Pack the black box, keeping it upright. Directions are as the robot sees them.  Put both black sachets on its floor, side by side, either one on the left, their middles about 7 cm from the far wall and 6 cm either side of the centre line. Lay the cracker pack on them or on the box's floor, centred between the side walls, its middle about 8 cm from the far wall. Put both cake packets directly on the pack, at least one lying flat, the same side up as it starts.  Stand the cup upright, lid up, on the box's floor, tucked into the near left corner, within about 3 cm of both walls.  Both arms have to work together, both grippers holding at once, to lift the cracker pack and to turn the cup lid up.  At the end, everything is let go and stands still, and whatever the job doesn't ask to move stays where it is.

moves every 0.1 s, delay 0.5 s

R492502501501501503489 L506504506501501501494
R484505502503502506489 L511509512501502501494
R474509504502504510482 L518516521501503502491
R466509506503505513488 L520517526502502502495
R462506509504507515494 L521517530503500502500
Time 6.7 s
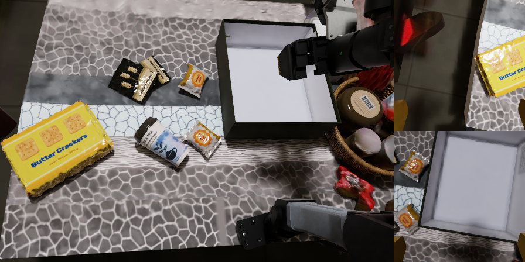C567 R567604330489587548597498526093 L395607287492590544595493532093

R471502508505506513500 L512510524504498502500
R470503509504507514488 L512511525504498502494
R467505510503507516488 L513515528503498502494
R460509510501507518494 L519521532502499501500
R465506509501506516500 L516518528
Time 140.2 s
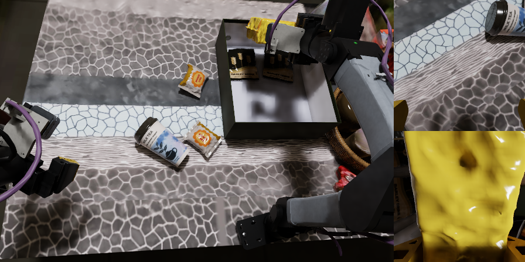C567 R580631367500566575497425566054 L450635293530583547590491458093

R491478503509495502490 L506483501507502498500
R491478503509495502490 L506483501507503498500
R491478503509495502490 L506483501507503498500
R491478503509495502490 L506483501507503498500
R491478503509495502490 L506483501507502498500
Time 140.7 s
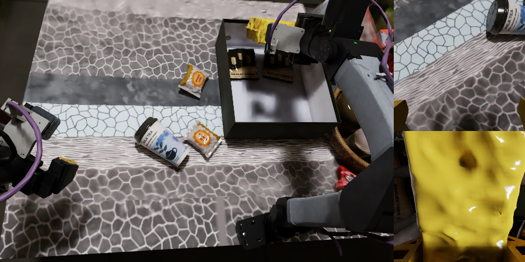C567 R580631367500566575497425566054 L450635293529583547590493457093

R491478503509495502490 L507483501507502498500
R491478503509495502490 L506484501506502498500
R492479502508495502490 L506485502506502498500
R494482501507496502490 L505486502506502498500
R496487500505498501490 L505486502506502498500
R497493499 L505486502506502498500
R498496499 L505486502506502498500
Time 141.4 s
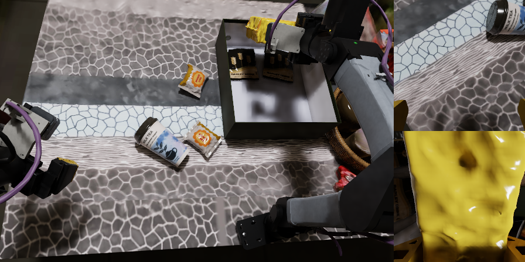C567 R580630367499565576497424565054 L450635293529583548590493457093

R499496498 L505486502506501498500
R499495499 L505487502505501498500
R499495499 L505489503504501498500
R499495499 L504491504503501498500
R499495499 L503492504503501498500
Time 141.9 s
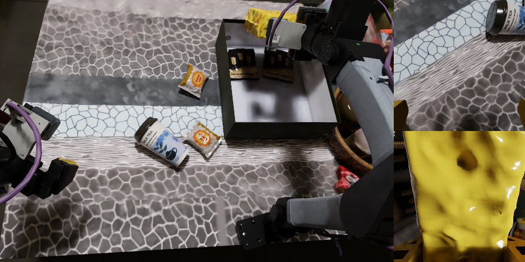C567 R579627368496561579496421561054 L450634293529583548590493456093

R499495499 L503492504503501498500
R499495499 L504492504503501498500
R499496499 L504492504503501498500
R499498500 L504492504503501498500
L504492504503501498500
L504492504503501498500
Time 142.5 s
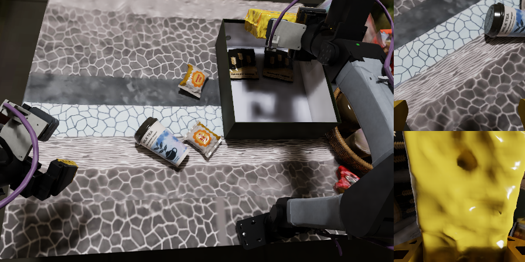C567 R579626368496561579496421561054 L450633293530582549589494456093

L504492504503501498500
L504492504503501498500
R498503497502499501490 L504492504503501498500
R497504494504498501490 L503493504503501498500
R494514490507497502490 L503494503
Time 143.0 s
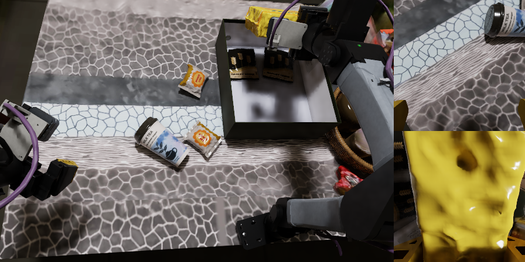C567 R578625368496560580496420560054 L450633293530582549589494456093

R492520490509497502490 L503496502
R490526491512496502490 L502497502
R490527493513496503490 L502497502
R491526499514496503490 L502497502
R492524505514497502490 L502497501
R494511510513498502490 L502497501
R496516512511499502490 L502497501
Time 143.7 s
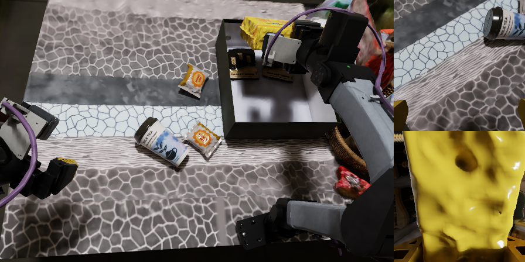C567 R577633363493557582496418557054 L451632293531581550589494455093

R496526511508499502490 L502497501
R497527508506500502490 L502497501
R497528506505500502490 L501497501
R498522507508500502490 L501498501
R498519507509500502490 L501498501
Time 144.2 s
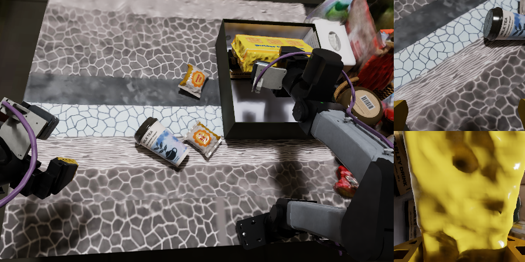C567 R575648359489547587496412547054 L451632293531581550589494455093

R498519505508500502490
R498517504506500502490
R498521502503501502490
R497521503498501501514
R497520505494502501511
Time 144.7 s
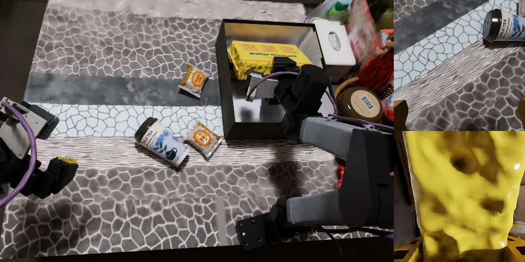C567 R575659360489543589496410543054 L451631294532580551589493455093

R497516507490504500535
R499513510488505499528
R501524509483506499515
R504536504479507498500
R504545500478506498500
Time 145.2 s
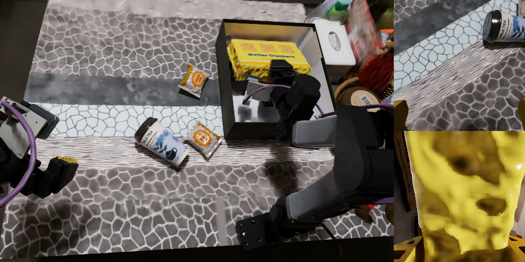C567 R575663362488535593495406535065 L451631294532580551589494455093

R503551498477505499500
R503556495477505499500
R503556493477504499500
R503552484478504499500
R503549477478504498500
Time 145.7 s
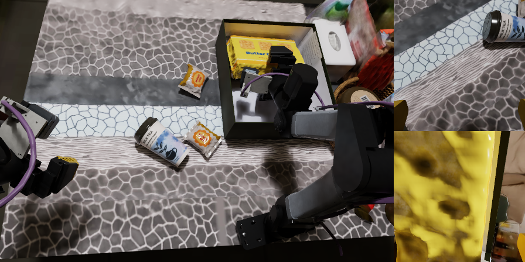C567 R573661366489539592495408539093 L451631294532580551589494455093

R504544470478504498500
R504543464477504498500
R504537465475504498500
R504531468474504498500
R503517474474503498500
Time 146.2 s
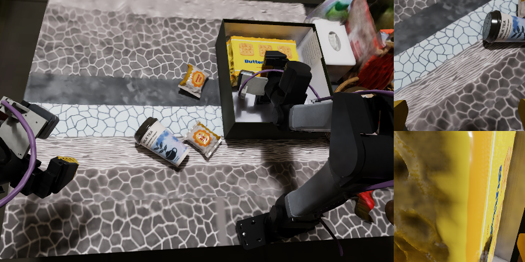C567 R573670366490551586495414550093 L451631294532580551589494455093

R503502481475503497500
R503481484478503497500
R503470481480503497500
R503465478481503497500
R502466477481503497500
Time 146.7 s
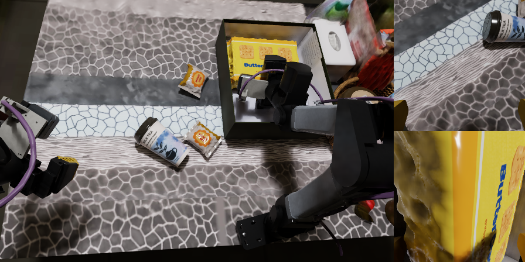C567 R573671362491558581495419558093 L451631294532580551589494455093

R502482476480503498500
R502497475480503498500
R503519474479503498500
R504530477480503498500
R504532481482503498500
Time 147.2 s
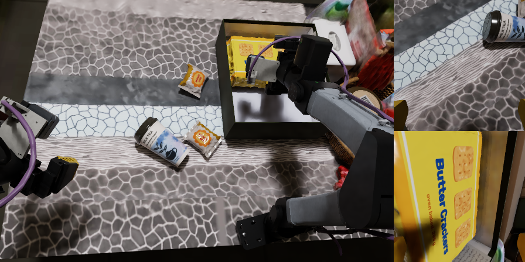C567 R574650364492562578495421562093 L451631294532580551589494455093

R505531484485503498500
R504529486486503498500
R505529486486503498500
R504529486486503498500
R505529486486503498500
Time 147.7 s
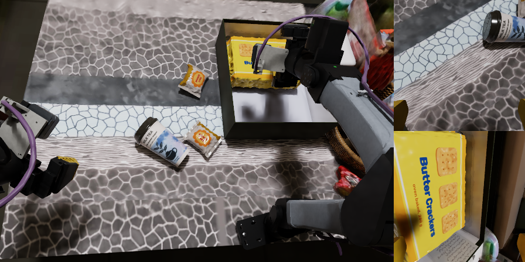C567 R574641362492567574494425566093 L451631294532580551589494455093

R505529486486503498500
R504529486486503498500
R505529486486503498500
R504529486486503498500
R504529486486503498500
R505529486486503498500
R505529486486503498500
R505529486486503498500
R505529486486503498500
R504529486486503498500
R504528487486503498500
R503523488488502499500
R502517489490502499500
R502515490492502499500
R502514491492502499500
R501514491492501500500
R501514491492501500500
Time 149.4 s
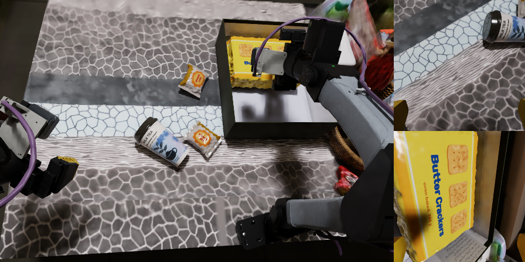C567 R574645360493571570494429570093 L451631294532580551589494455093

R501514491492501500500
R501514491492501500500
R501514491492501500500
R501514491492501500500
R501513492493501500500
R501509494495501500500
R501504497497501500500
R501501498
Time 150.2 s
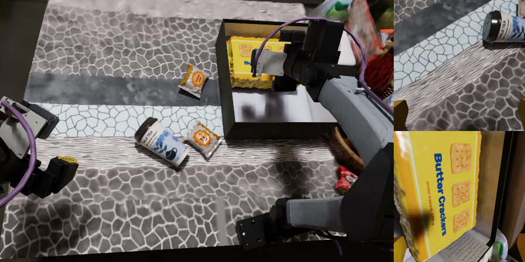C567 R574646360494571570494430571093 L451631294532580551589494455093

hold
hold
hold
hold
hold
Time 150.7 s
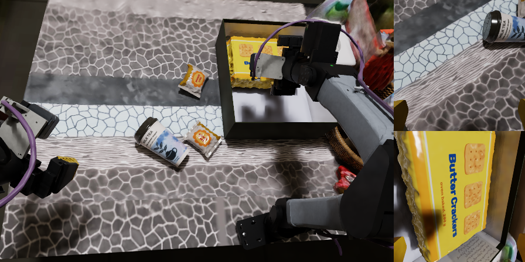C567 R574648358494575566495434575093 L451631294532580551589494455093

hold
hold
hold
hold
hold
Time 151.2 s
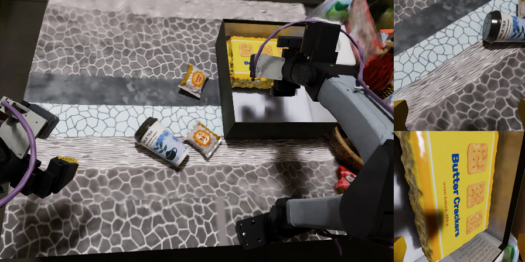C567 R574649357494576565495435576093 L451631294532580551589494455093

hold
R497491500500502501500
R494482500499504503500
R490470499498509507500
R485464496496513510500
R482465493493517513500
R482469491489520514500
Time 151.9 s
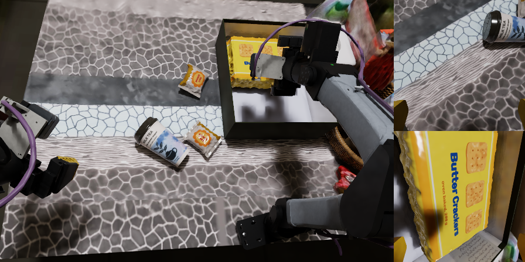C567 R575648358494576565496435576093 L451631294532580551589494455093

R481473489488522514500
R480477488486524514500
R478478485487524514500
R477475485488525513500
R475476484489525512500
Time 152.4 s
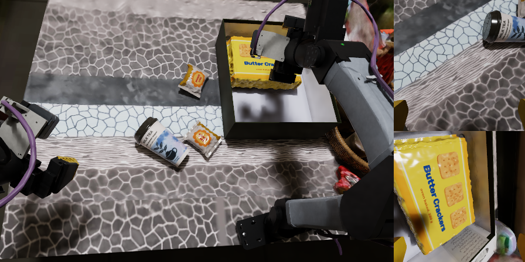C567 R570634360495575566511435575093 L451631294532580551589494455093

R473478484490526512500
R470485484492526511500
R468490484493526511500
R479498486494520507500
R478504488496521508500
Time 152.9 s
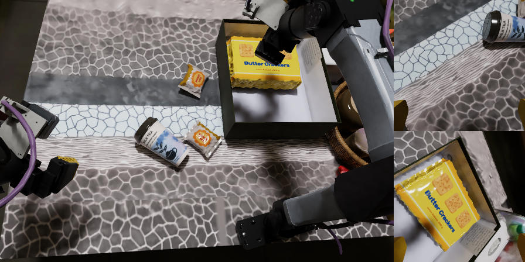C567 R559618360497580560542446573093 L451631294532580551589494455093

R475508490498523508500
R478507493499518506500
R475513495499519507500
R477519496499521507500
R481517498499518505500
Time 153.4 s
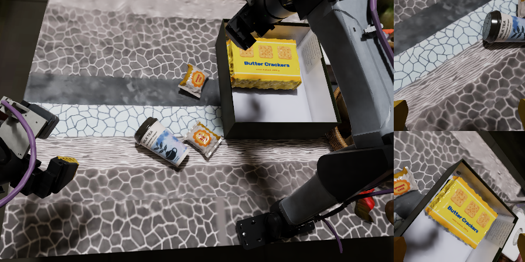C567 R544609357499583556568459561093 L451631294532580551589494455093

R478525498499518505500
R481530500499520505500
R483531500499519504500
R483539500499519504500
R484545501499520504500
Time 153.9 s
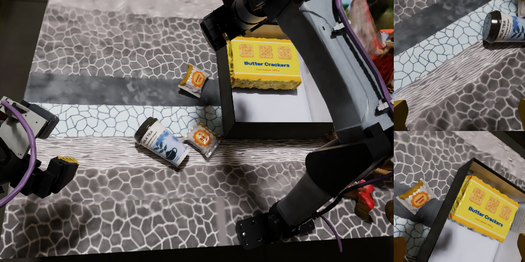C567 R533613355503584554582467547093 L451631294532580551589494455093

R486542502501519504500
R486544503503520505500
R487545502504521506500
R490538502505518505500
R491540503506519506500
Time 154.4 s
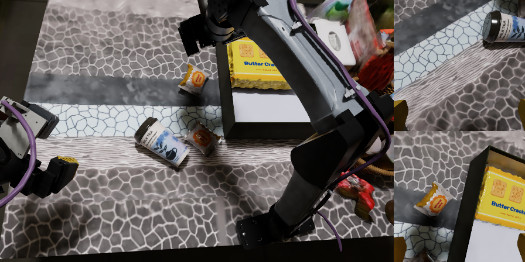C567 R524625354509587549592474528093 L451631294532580551589494455093

R492542503507520506500
R493539503507518505500
R494543503507518505500
R495545503508519505500
R497540502507517505500
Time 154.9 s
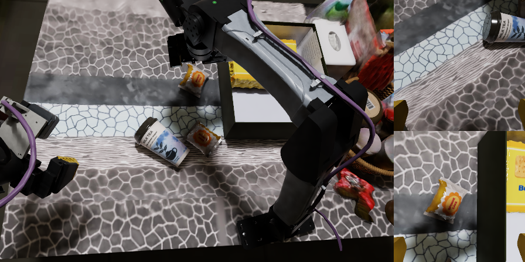C567 R519639354514587547598480509093 L451631294532580551589494455093

R497539502507516504500
R498535502508515504500
R499532501508514503500
R501528500506511502500
R502524500505509501500
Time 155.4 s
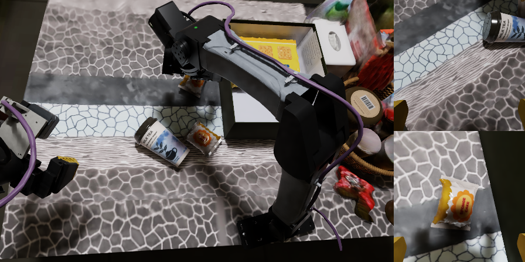C567 R517653354518586547598487486093 L451631294532580551589494455093

R503521500505507501500
R503520499504506499500
R504517498503504498500
R504507499503503498500
R505498499503502498500
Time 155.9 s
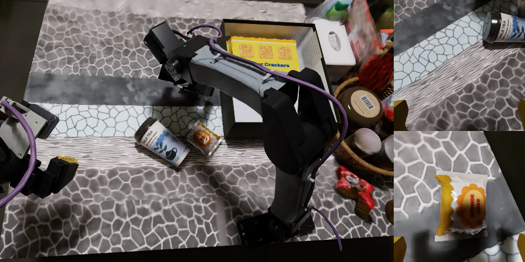C567 R515664355521585549595495469093 L451631294532580551589494455093

R505497499502501498500
R505497499502500498500
R505497498502500497500
R505498498502500497500
R505497498502500497500
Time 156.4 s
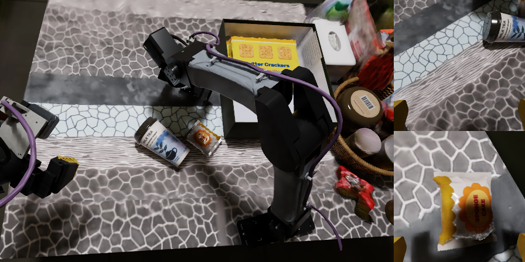C567 R515667356521584550593500462093 L451631294532580551589494455093

R505497498502500497500
R505497498502500497500
R505497499502500497500
R505497498502500497500
R504498498
R504498498
R503498498
R503498497
R503498497
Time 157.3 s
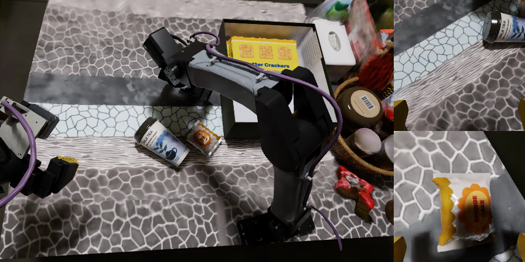C567 R515667356522583551592500462093 L451631294532580551589494455093

R503498497
R503498498
R503499497
R503499497
R503499497
R502499497
R505506499500499499500
R506513502499498499500
R508522507499496499500
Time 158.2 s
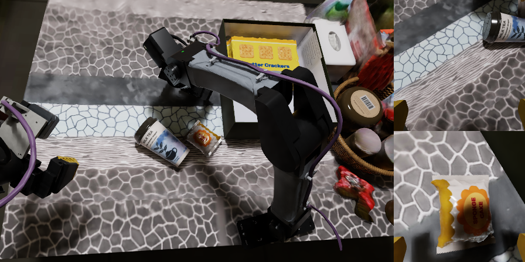C567 R515667356522583551592499461093 L451631294532580551589494455093

R508529512499494499500
R506525511499495499500
R507528513498496500500
R506529513498497500500
R505527510497497500500
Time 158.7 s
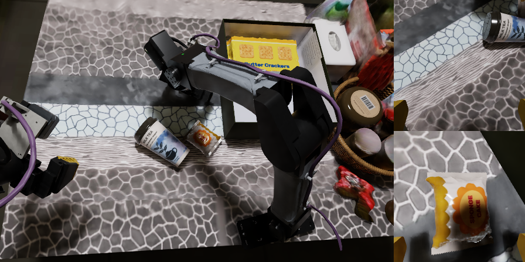C567 R516669356523583551593498462093 L451631294532580551589494455093

R505527509496497500500
R504525508496497501500
R503523506497498501500
R503521504497498501500
R503520503496498501500
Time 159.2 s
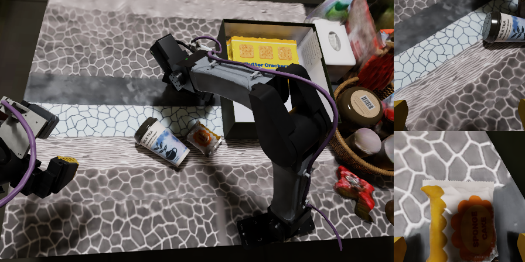C567 R518675360522582554594498465093 L451631294532580551589494455093

R501512502497498501500
R499504503498498501500
R498503502498498501500
R498503502498498501500
R499504502498498501500
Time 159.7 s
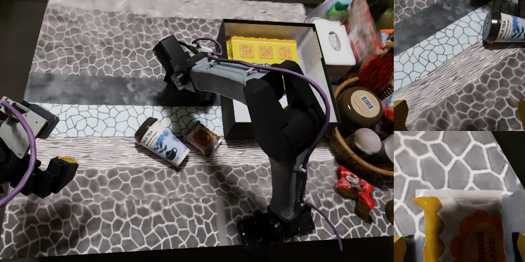C567 R519678362521581554594498466093 L451631294532580551589494455093

R499503502498498501500
R499503502498498501500
R498503502498498501500
R498503502498498501500
R499503502498498501500
R499504502498498501500
R499504502498498501500
R499503502498498501500
R499503502498498501500
R499504502498498501500
R498503502498498502495
R498503502498498502495
R498503502498498501494
R498503502498498501494
R498503502498498502494
R499503502498498502494
R499504502498498501494
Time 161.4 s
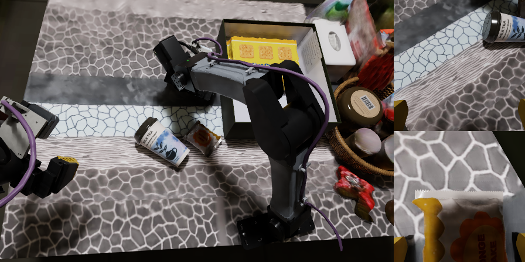C567 R519678362521581554594498466088 L451631294532580551589494455093

R499503502498498501494
R498503502498498502494
R499503502498498502494
R498504502498498501494
R499504502498498501494
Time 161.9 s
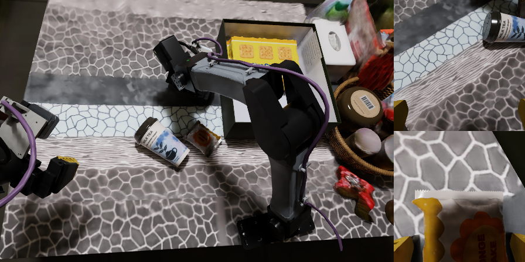C567 R519678362521581554594498466079 L451631294532580551589494455093

R498504502498498502494
R499503502498498502494
R498504502498498501494
R499504502498498501495
R498503502498498502507
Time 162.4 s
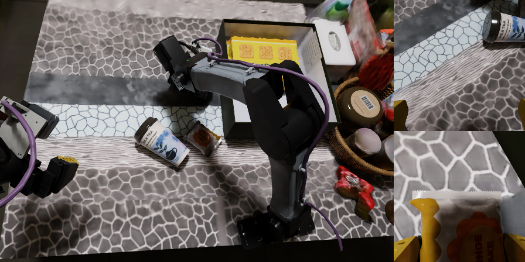C567 R519678362521581554594498466069 L451631294532580551589494455093

R499503502498498502500
R498503502498498502500
R498504502498498502500
R498503502498498502500
R498503502498498502500
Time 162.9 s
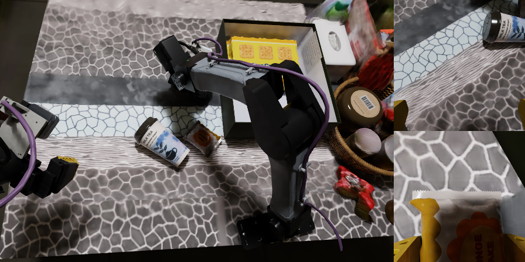C567 R519678362521581554594498466067 L451631294532580551589494455093

R498504502498498501500
R498504502498498502500
R498503502498498502500
R498503502498498502500
R499504502498498501500
R498503502498498502500
R499504502498498502500
R498503502498498502500
R497493503499498502500
R496482505500498503500
R497467504500498503500
R497453504500498503500
R499435502500500503500
R501424500499502502500
R504426497498506501500
R509434493495510499500
R517436490497514500500
R524435489499516501500
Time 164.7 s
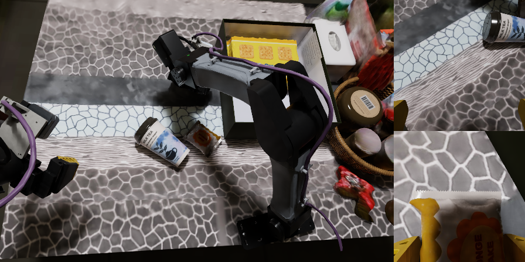C567 R518672363521581555594498466067 L451631294532580551589494455093

R534436491504518502500
R541433493508519504500
R552437498511520505500
R562439504513521506500
R564461507508519503500
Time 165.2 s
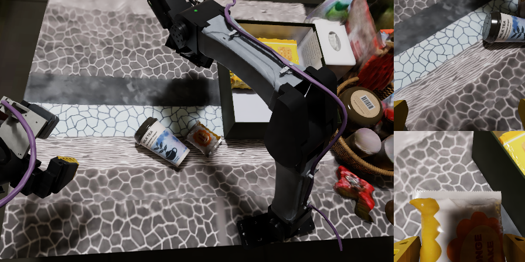C567 R516643367521580557591506458067 L451631294532580551589494455093

R559481507503516500500
R553498506497513498500
R536502503497508498500
R534510503494508498500
R533519504492508497500
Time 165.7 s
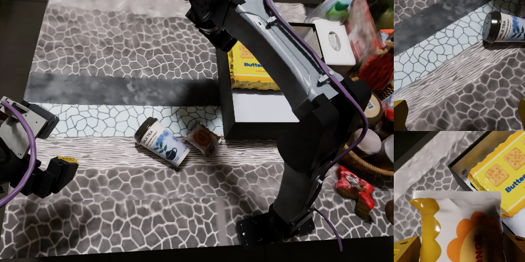C567 R529622367528576559579518441067 L451631294532580551589494455093

R538527507489509497500
R534529507488508497500
R532535507488508498500
R529534506489508499500
R530536507490509500500
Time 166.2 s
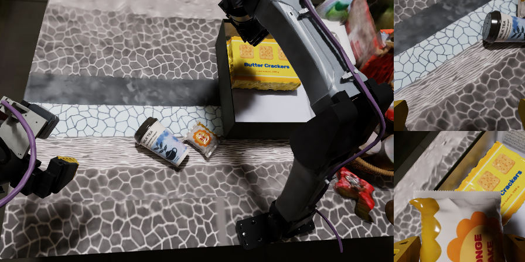C567 R545620370536575555569518430067 L451631294532580551589494455093

R526533505490508500500
R527535505491508501500
R528536505492508501500
R533538505492510502500
R529537504492509502500
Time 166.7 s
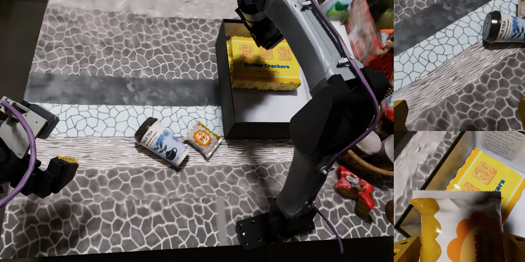C567 R558629374545578543561508421067 L451631294532580551589494455093

R528540505493508502500
R528540506495507503500
R532541507496508503500
R528537507496507503500
R524539507497506503500
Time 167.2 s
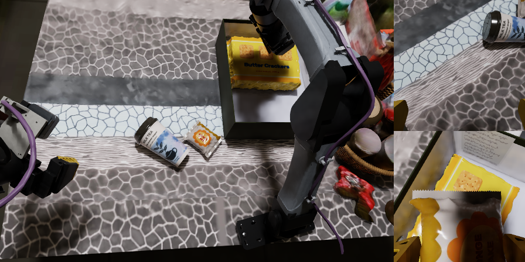C567 R571640377551580530550500413067 L451631294532580551589494455093

R517540505497504503500
R514539504497503503500
R510539503497502503500
R507536502498501503500
R503531501498500503500
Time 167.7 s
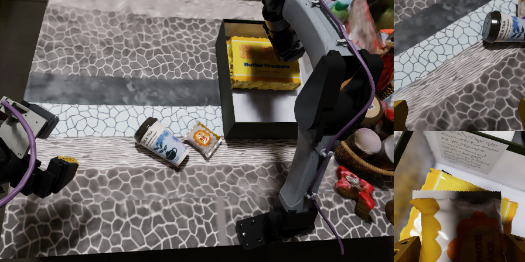C567 R583649379554581522541498409067 L451631294532580551589494455093

R502526501498500503500
R502523501498500503500
R501514501498499503500
R500505500499499502500
R500504500
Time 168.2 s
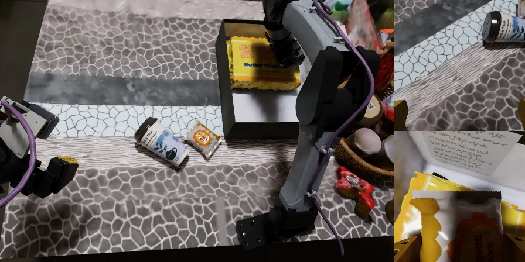C567 R585658380555581521539497408067 L451631294532580551589494455093

R500504500498499502500
R501505500498499502500
R501505500498499502500
R501505500
R501504500
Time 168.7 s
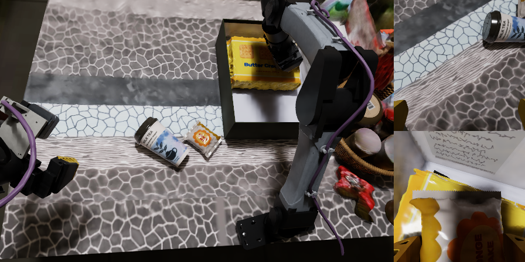C567 R585660380555581522539499408067 L451631294532580551589494455093

R501504500498499502500
R500505500498499502500
R500504500
R500504500
R500504500
R500504500
R500504500
R500504500
R501504500
R501504500499500502519
R501504500499500502519
R501504500499500502511
R501503500
R501503500
R501503500
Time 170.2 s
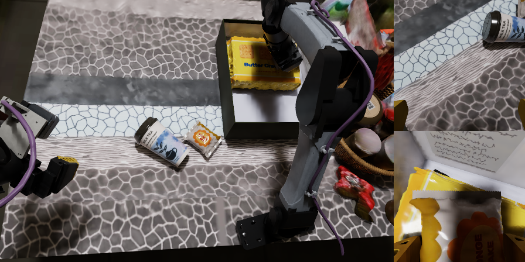C567 R585660380554581522539499408070 L451631294532580551589494455093

R502503500
R502503500
R499490499501499500500
R496478498502499500500
R491464497504499500500
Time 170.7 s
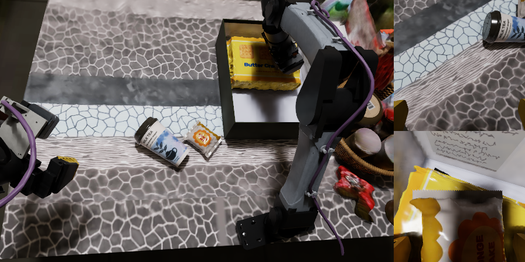C567 R585660380553582522539499408085 L451631294532580551589494455093

R488451495507498500500
R490454493506499500500
R481452487504494500509
R475455484501491501509
R467462475495485501505
R462467469491479502500
